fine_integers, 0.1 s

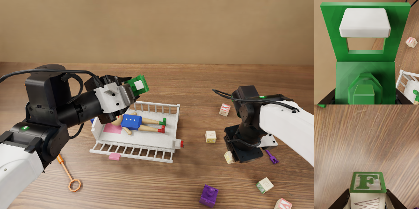R 310 -196 63, 3 5 -100, -95 -31 -4, 29. L 361 92 295, 66 -71 -25, -66 -39 -64, 39. Camera 7 -5 703, 60 6 -80, 5 -100 -4
31043,-19629,6325,-24938,18140,54,2946,36123,9184,29540,17444,-17042,18856,3893

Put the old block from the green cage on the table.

30564,-20702,3636,-25184,18880,203,2736,36150,9211,29532,17449,-17039,18862,2718
